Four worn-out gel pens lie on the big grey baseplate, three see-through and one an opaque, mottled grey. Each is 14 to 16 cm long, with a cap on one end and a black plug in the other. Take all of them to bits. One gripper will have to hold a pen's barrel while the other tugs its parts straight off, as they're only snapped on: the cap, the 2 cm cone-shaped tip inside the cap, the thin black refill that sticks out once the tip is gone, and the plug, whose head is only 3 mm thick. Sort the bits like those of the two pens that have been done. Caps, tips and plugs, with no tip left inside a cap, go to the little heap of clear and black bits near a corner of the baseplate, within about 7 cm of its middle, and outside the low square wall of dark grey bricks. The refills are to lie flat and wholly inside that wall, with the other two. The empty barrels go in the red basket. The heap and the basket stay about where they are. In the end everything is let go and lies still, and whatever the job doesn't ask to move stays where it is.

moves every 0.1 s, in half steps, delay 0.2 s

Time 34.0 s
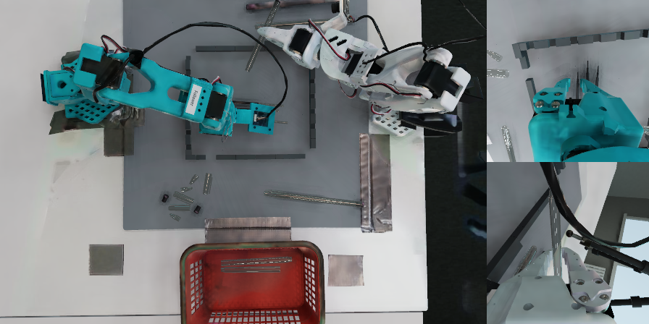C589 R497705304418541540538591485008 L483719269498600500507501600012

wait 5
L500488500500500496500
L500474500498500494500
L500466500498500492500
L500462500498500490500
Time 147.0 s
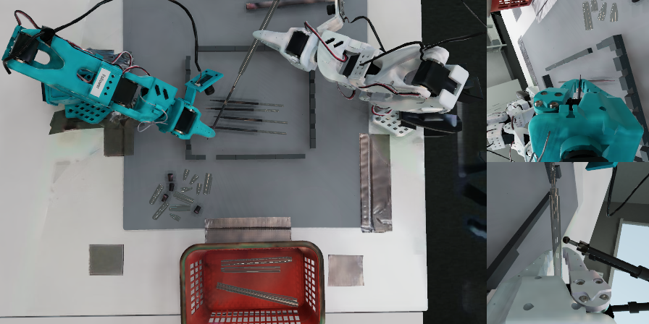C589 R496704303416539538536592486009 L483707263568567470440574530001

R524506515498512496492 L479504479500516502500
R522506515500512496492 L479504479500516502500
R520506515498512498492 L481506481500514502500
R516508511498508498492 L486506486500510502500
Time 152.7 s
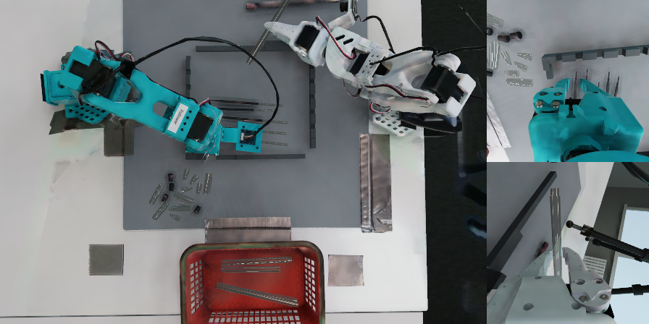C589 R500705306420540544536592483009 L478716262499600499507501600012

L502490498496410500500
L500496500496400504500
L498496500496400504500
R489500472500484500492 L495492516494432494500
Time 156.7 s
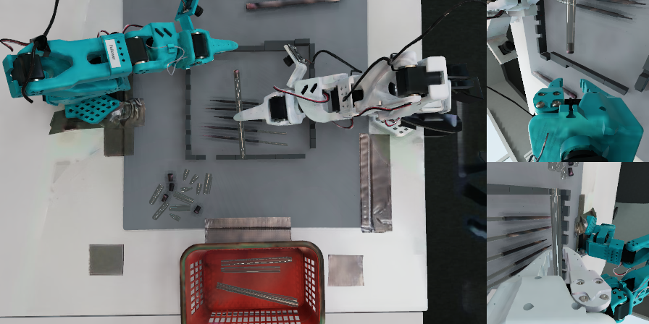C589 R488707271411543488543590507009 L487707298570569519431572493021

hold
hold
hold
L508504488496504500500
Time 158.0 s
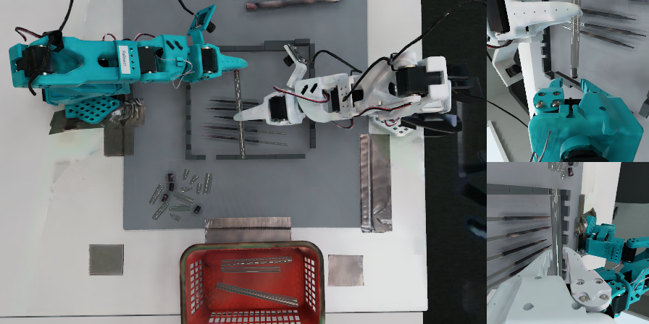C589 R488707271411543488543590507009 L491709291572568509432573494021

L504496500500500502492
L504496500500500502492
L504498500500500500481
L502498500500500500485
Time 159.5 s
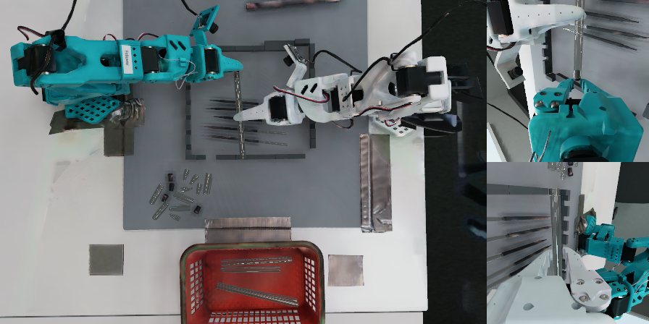C589 R488707271411543488542590507009 L492708291572569508431572495007

L497500534506488500494
R500500496 L495500528506490500494
R500500494 L495500530506490500494
R500502494 L495500534506488502494
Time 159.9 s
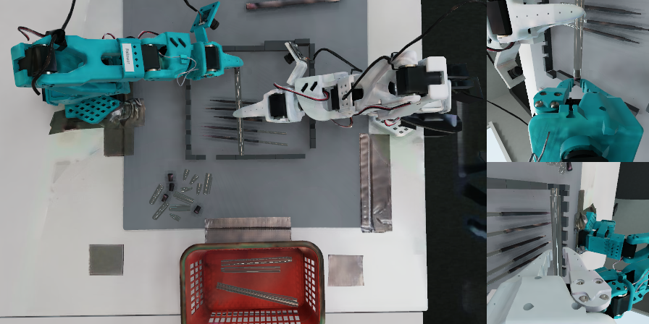C589 R488707272410543490542590506009 L492708292572569510431572497007

R500500494 L493500538506486500494
R500500494 L493500540506484500494
R498498508 L495504520504494502494
R498500510 L496504510
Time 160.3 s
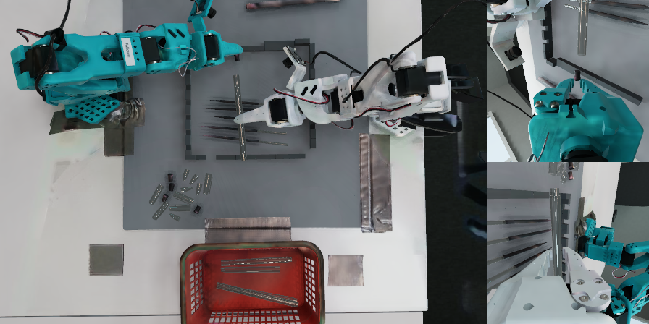C589 R489707269411543486542590508009 L492707298571568518432573494007

R500500506 L496504506
R500500504 L496504506
R500500504 L496506506
L494506506
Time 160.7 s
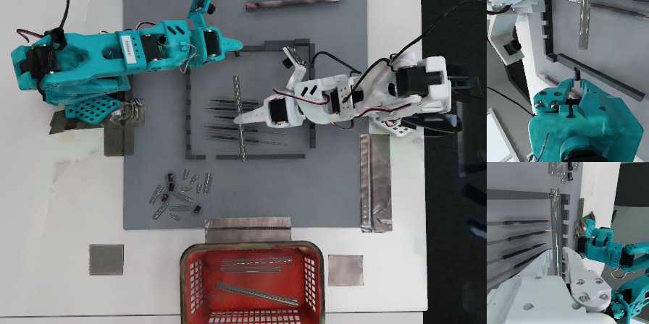C589 R488707269411543486542590508009 L492707299571568519432573494007

L496504502
hold
hold
hold
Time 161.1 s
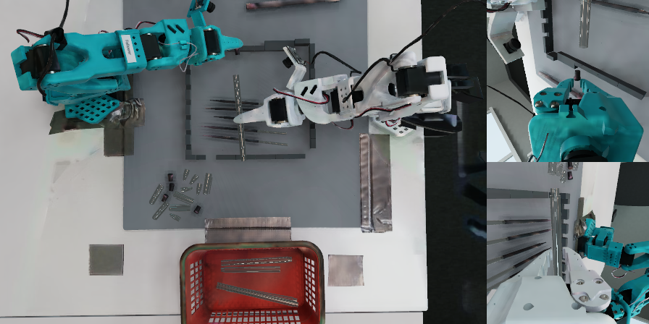C589 R488707270411543487542590508009 L492707300571568520432573494007

R505488476504486498492 L476502499498496508494
R512476450508474494492 L454502498496494514494
R512464432508464496492 L450500492494494514494
R512460428510462498492 L456498488492494512494
R508474454506476500492 L474498493496496506494
R510476452506476500492 L481500473490502506494
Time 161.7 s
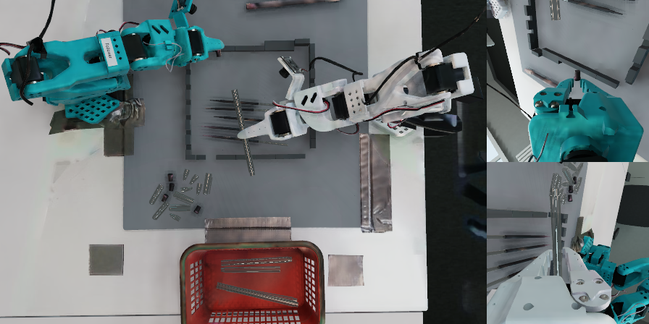C589 R491702260417549474545587521009 L482708299562576519424564490007

R514472438510468496492 L474504449482508509494
R510474452506476500492 L485502461488508506494
R512478454506476500492 L492500456488514506494
R516476439510468496492 L486504437482518509494
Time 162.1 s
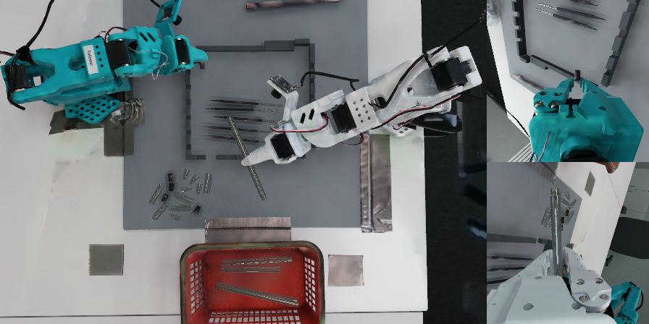C589 R492697251422551464542585531009 L478708293559580512421560486007

R514482452506476498492 L490500454488514506494
R516490453508476496492 L492500454488516508494
R518488437514470494492 L490502438484520511494
R514490450510476496492 L492500454490518508494
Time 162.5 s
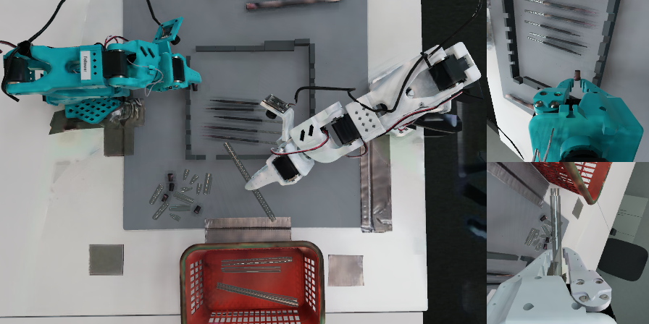C589 R494692242429553454536584541009 L476709283553584498416553488007

R516496451510476496492 L490502452492518512494
R520494435514470494492 L490504440488520514494
R518496447510476496492 L492502452492518510494
R516502449512476496492 L492502450494516512494
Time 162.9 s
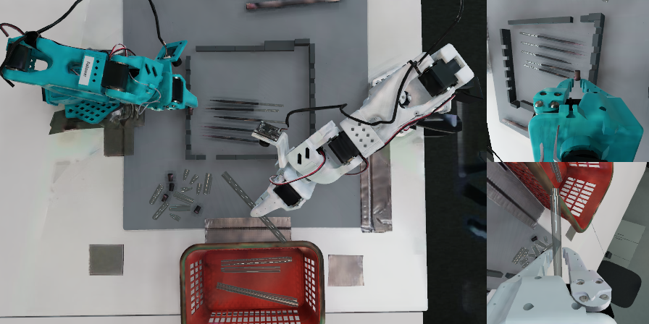C589 R496688231439558446529580553009 L474710273546588484411546495007

R520504435516472497492 L490502436491518516494
R520502443512476498492 L492502448494516512494
R520510445512476496492 L492502448496512514494
R520510433514472498492 L490504434495512516494
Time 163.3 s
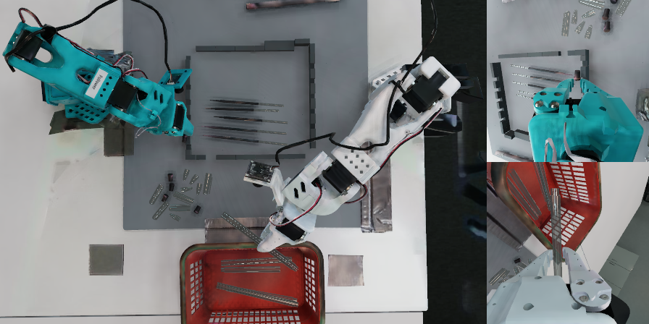C589 R499687221448562441521576562009 L473710263536590476408538503007

R520512447512478498492 L492502448498510512494
R518520451514480496492 L490504450500508514494
R516528441518478497492 L488506436497506516494
R515524457512482498492 L490504454500506510494
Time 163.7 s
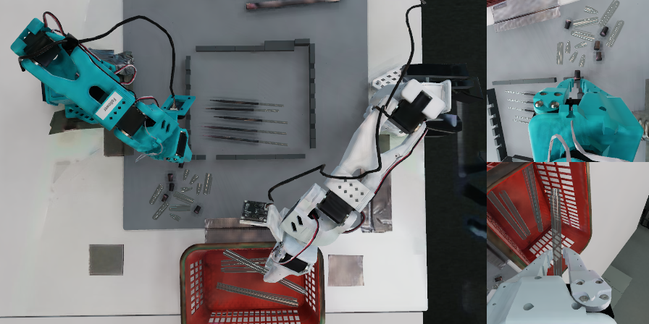C589 R500688210456566440512571569009 L472710252526593473404529507007

R511540466514486498492 L490506456502502510494
R509554460518484497492 L490508442502498514494
R513552466518484497492 L490508452502500512494
R509552480514488496492 L491510470502500508494
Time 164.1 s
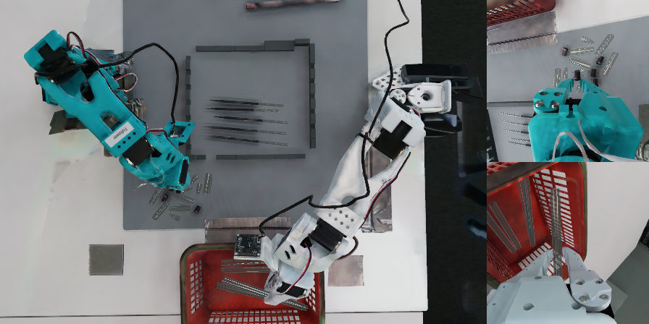C589 R501694202463572442505564577009 L471711241519594471403521507007

R505552484512492498492 L491512476504500508494
R506554486514492496492 L491512478504500506494
R506544490512492496492 L491510482
R506536490510492498492 L490510486502500504494
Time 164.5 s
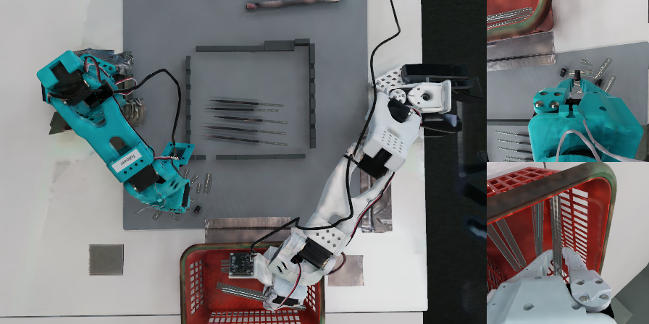C589 R500703199466577446503558582009 L470713236515595472402517506007

R508532492508494498492 L494508490
R508528492506494498492 L494508496
R508522492506494498492 L494508496
R510522494506494498492 L494508496
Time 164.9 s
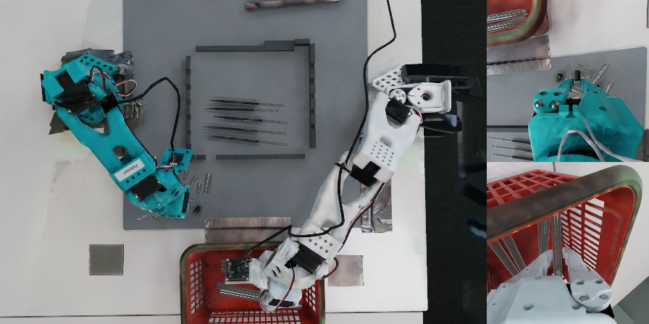C589 R500708198468579448501555584009 L470715235513596474401515506007

R510524494508494498492 L496510496
R510524494506494498492 L494510498
R510520494506496498492 L492508500
R510514496506496498514 L494506498500500502514
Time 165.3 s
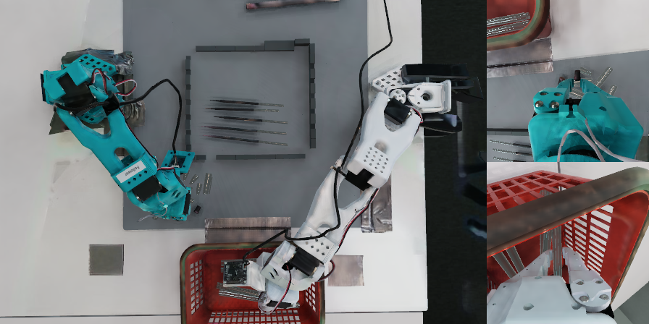C589 R499710197469580450500553585009 L470716234514595472402516506007

R512516498506496498511 L494504498500500502510
R512514498504496498509 L494502498502500502507
R512510498 L494502498
R512510498504496498500 L494502498
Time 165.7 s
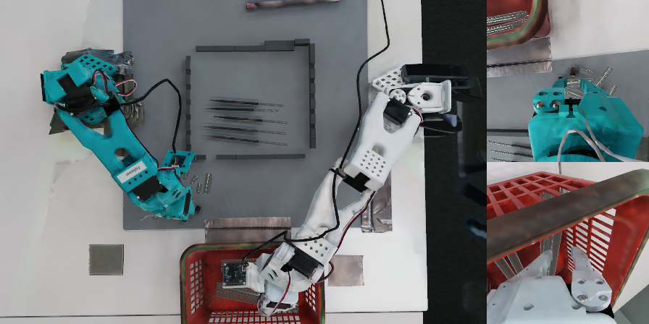C589 R499711197469581450500553585018 L470716234514595472402516506016

R508508498 L496502500
R504508500
R504506500
R502504502
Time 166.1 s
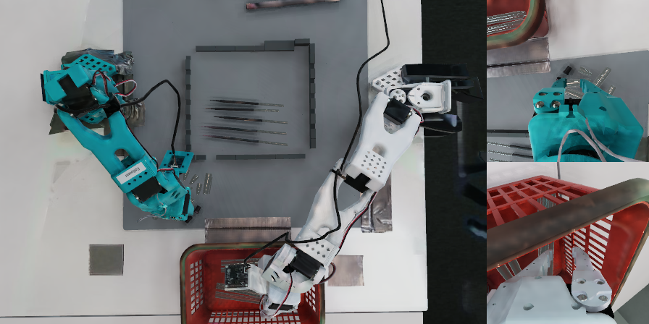C589 R500711196469581449499553585019 L470716234513595473401516506016

R502504502
hold
hold
hold
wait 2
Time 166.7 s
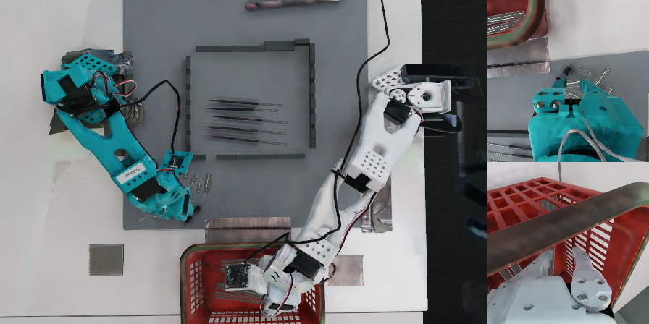C589 R501711196470581450499552585019 L469717234513595473401515506016

hold
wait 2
R502472504494504502500 L500478508498504496500
R506446510488506502500 L499454516496508492500
R506422514484506505500 L505460530492512486500
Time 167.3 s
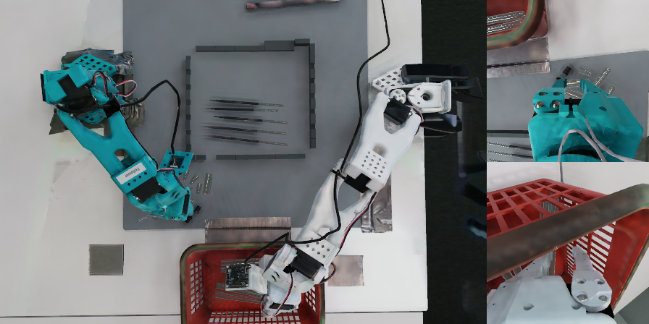C589 R501712197470582451499551586019 L469716234513596474401515506016

R505422518484506505500 L509480542493514480500
R505432518484508503500 L508490544493512480500
R503446538496502506500 L512488544491510476505
R500462560508496510500 L512490548495508474505
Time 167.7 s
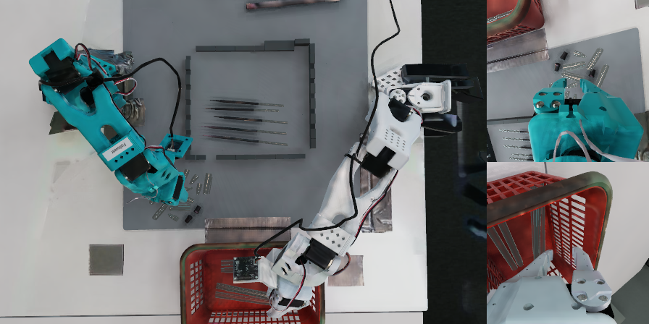C589 R503697200466575443499560580019 L468711241519593469405525517016

R498470554508496510500 L511492540495506478500
R492482562512498510500 L511492536497504478500
R494492572520494511500 L511492540499502476500
R492492568518496509500 L511492538499500478500
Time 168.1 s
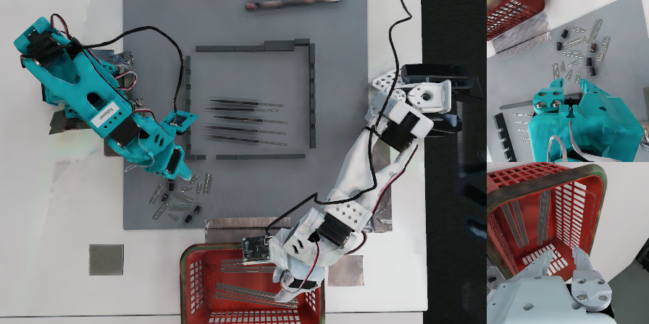C589 R505691210463575446490555583019 L470710250530589465411540523021

R492496566520496509500 L509492536501500478500
R493500574524494507500 L507494540503500478500
R494500568520496507500 L507496536503498480500
R494502566518498505500 L509496532505496482505
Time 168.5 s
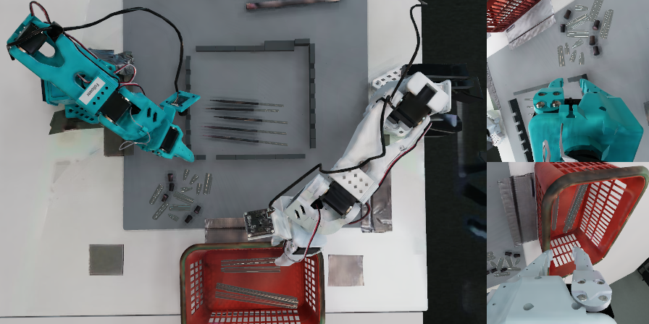C589 R504691224461581456481539590019 L471709257543583465419553525021

R495506576524498503500 L507494534507496482505
R496506572522498503500 L507494532507496482500
R496506572520500501505 L507496518502496488500
R497508576522502499505 L504498508
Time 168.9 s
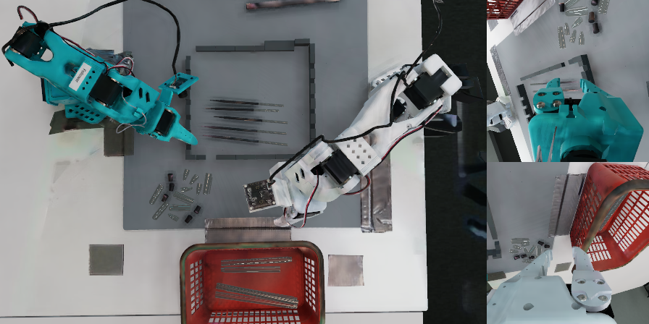C589 R504692237459585468475524594019 L472708263553579469425561526025

R497508578522502497500 L502500504
R496502548512504498500
R498504548512506496500 L502500504
R502510566518506493500 L502498504
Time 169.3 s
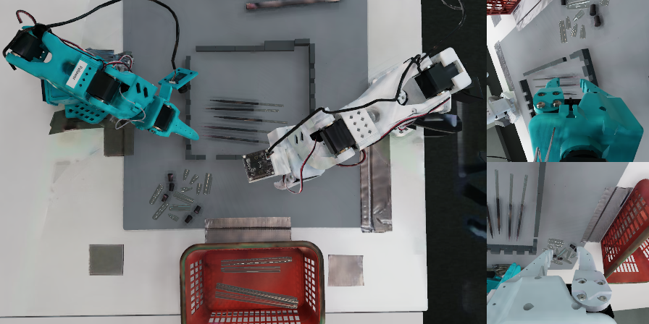C589 R503694250460589480474510596023 L472708264554578469425562526025

R501512578518508493500
R500506550510506496500
R502508548508510494500
R506514566512508488500
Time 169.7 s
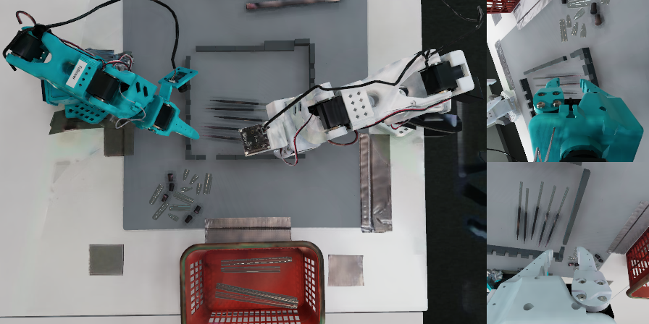C589 R503696262463593491476500597023 L473708264555578469426562525025

R505516578514512486500
R504508546506510492500
R506512546506512490500
R510518562509510484500
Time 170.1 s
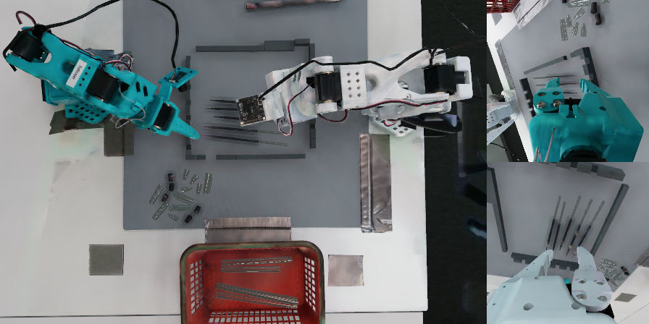C589 R504699273468595501480492598023 L473708264555578470426562525025

R511522574507514480500
R508516546502512486500
R508516546502512488505
R510520560502510486505
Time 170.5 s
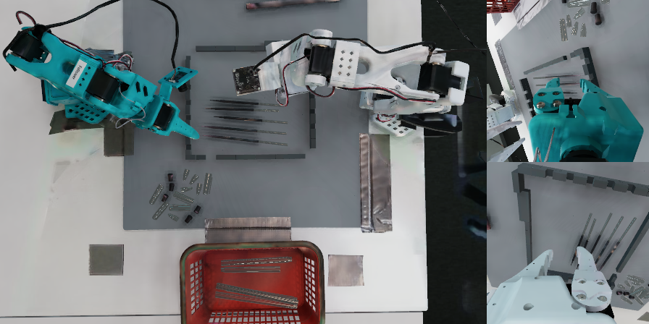C589 R505702285477597507484489598023 L473708264555578470426562525025

R512524570501512484500
R504514546500510492500
R502510548500508494500
R502512564500504494500
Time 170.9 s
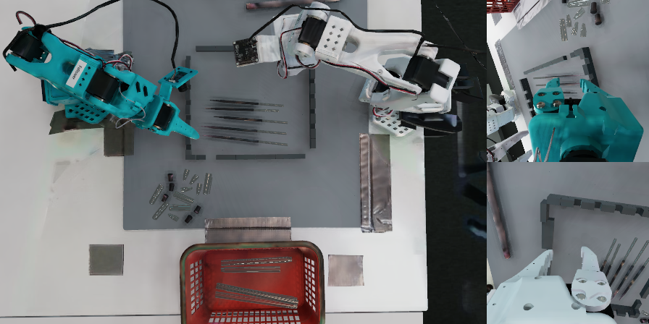C589 R510708294491599507486492599028 L473708264555578470426562525025

R504516568498508494500
R500510550500508496500
R499506542500504498500
R497504540500502500500
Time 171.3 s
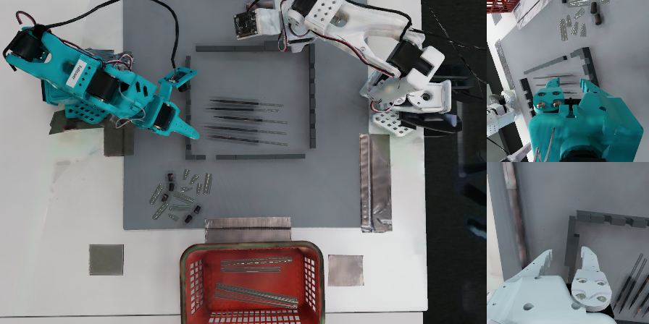C589 R511712304498600505487495599028 L473708264555578470426562525025

R499504538500504500500
R499502532500502500500
R499500528
R497500526502504500500
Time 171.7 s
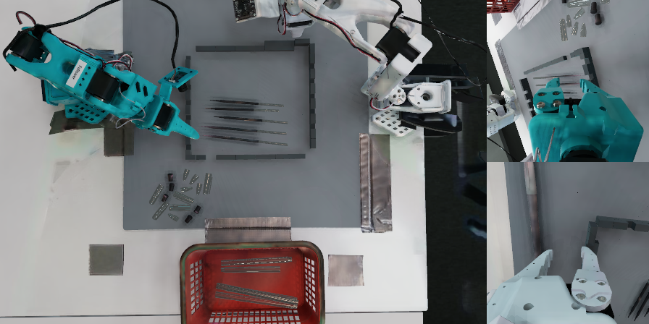C589 R511713310500600504485496599028 L473708264555578470426562525025

R499500526
R499500524500502500500
R499498524
R499498520
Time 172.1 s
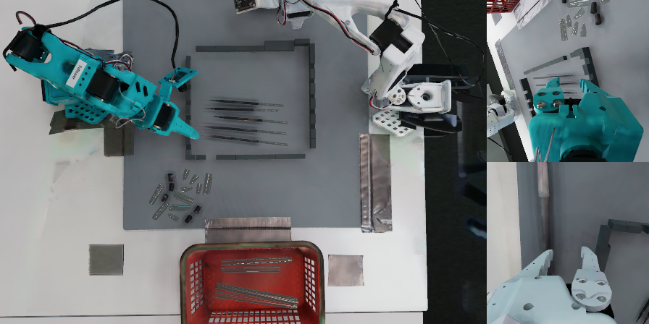C589 R511715313501600503485497599028 L473708264555578470426562525025

R498496514
R498494512
R498494512
R498494512
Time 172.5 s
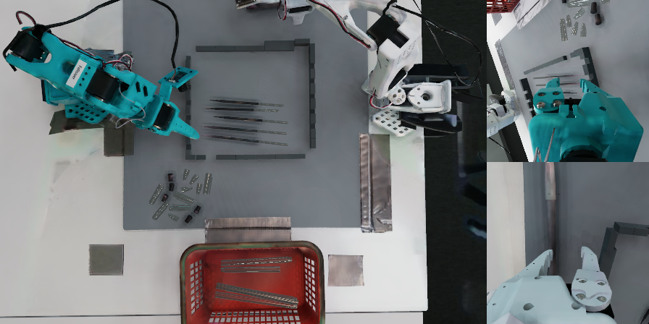C589 R512715314501600502485498599028 L473708264555578470426562525025

R498494512
R498498506
hold
hold
hold
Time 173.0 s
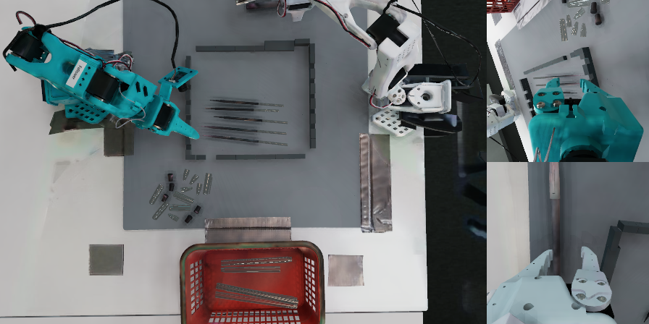C589 R511714315501600503486497599028 L473708264555578470426562525025

hold
hold
R498510508
R496520514
R494522514
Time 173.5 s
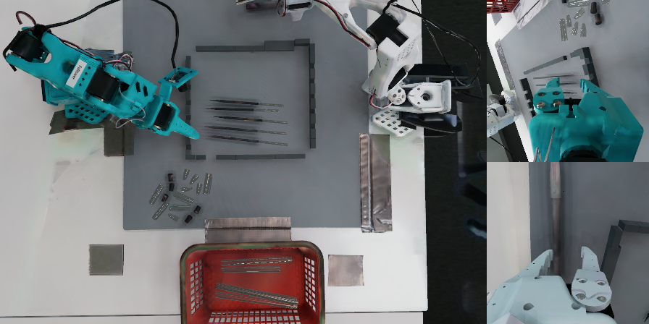C589 R511715316501600503486497599028 L473708264555578470426562525025

R494518512
R496508508
R498508504
R498512504
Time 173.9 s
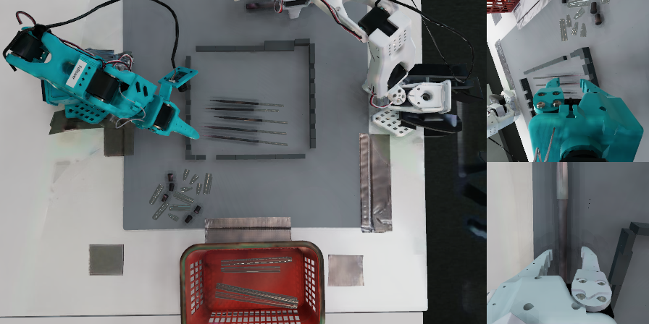C589 R511718317502600502487498599028 L473708264555578470426562525025

R498516502
R500512500
R500508500
R500508498
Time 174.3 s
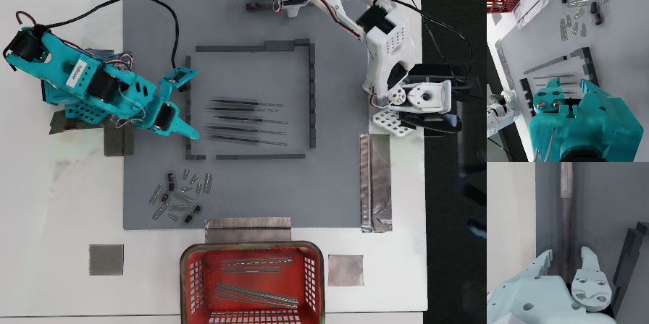C589 R510719318500600503487497599029 L473708264555578470426562525025

R500508496
R502508498
R502508498
R502506492498498498481
R502504490498498498481
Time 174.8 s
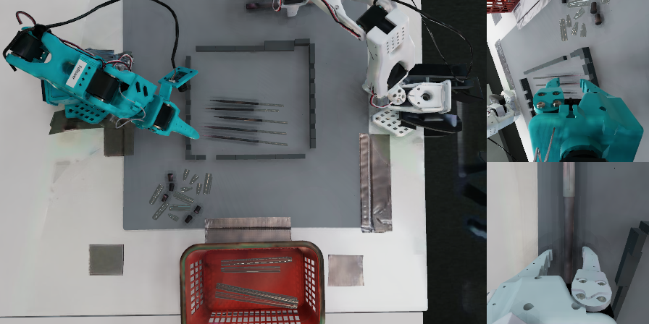C589 R510719319500600504486496599029 L473708264555578470426562525025

R502504490498498498477
R504504492498498498487
R504504492498500498492
R504502490496500496492
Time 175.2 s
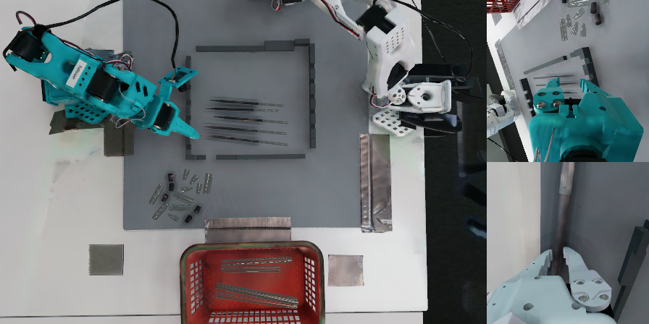C589 R509720319498600506486494599009 L473708264555578470426562525025

R506504490496498496492
R506502492
R504502494
R504502496
R502502496
